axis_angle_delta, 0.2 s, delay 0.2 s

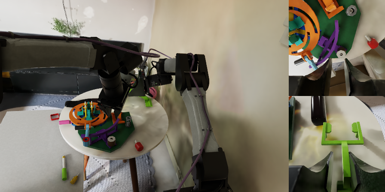R 528 -184 42, 12 96 -27, 99 -14 -5, 27. L 266 -78 129, 40 -20 -89, -49 -87 -3, 23. Camera -269 -20 560, 80 -24 -55, -21 -97 11

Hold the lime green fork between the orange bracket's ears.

right position: 0.6 0.6 0.5; rotation: -0.22 -0.95 0.20 2.1; gripper: 2.8
left position: -4.0 5.4 1.2; rotation: -0.01 -0.18 0.98 12.8; gripper: 2.3
